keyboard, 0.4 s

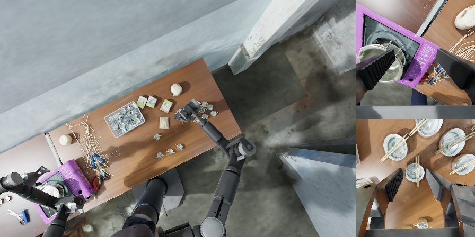R 30 1408 101, 0 100 0, 97 0 -23, 47. L -775 1228 -250, -3 100 -5, 48 6 87, 74. Camera 1431, 0 100 7, 100 0 0

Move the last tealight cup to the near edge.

R> f3 x13
